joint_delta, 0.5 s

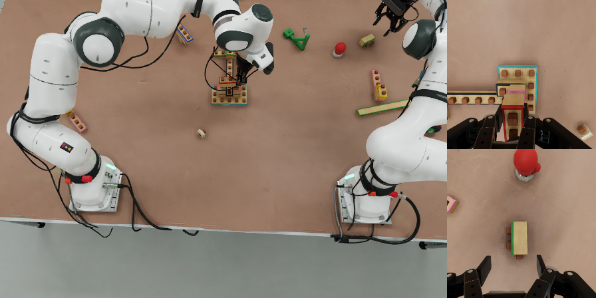R joints -17 57 3 -59 7 105 -138, 712 -668 77, -14 22 -97, 86 52 -1, 71. L joints -26 46 -43 -85 36 108 12, 380 -27 128, 0 16 -99, -100 -3 0, 32. Camera -307 -3 1138, 36 2 -93, 5 -100 -1

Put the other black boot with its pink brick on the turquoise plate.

R503504494507504497496500 L504496496493500501502469
